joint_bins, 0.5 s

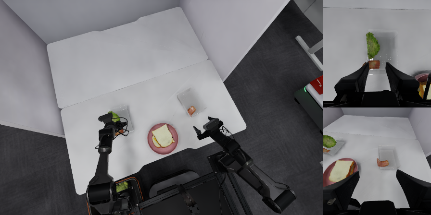R joints 15 46 -21 -9 19 9, 240 -256 189, 75 16 -64, 21 -98 -1, 99. L joints -9 105 -71 3 39 -13, 421 233 131, 39 -3 -92, 0 -100 3, 44. Camera 142 34 1103, 28 -11 -95, -35 -94 0

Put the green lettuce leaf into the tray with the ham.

128 128 128 128 128 128 255 130 137 126 154 118 111 112
